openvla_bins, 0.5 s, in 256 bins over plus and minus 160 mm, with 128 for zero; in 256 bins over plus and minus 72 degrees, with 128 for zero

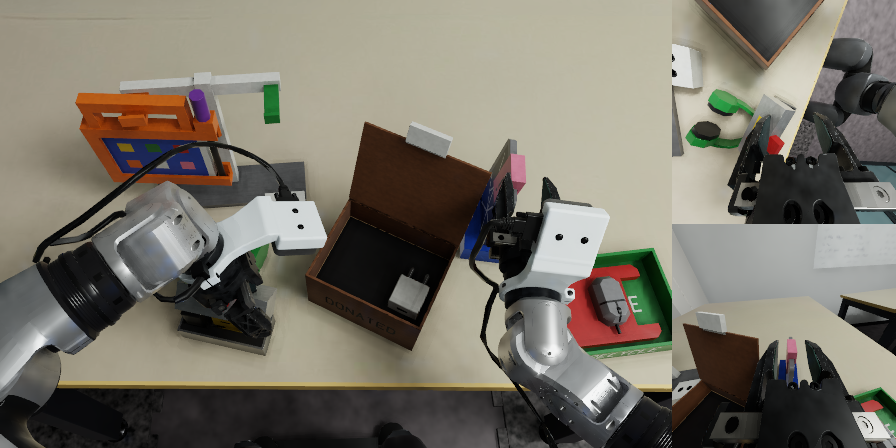R 193 -39 580, 11 -88 46, 99 12 -2, 34. L -85 89 613, 32 54 78, 34 70 -63, 56. Camera 677, 0 -46 -89

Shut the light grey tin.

128 128 128 128 128 128 110 121 152 126 123 138 123 175
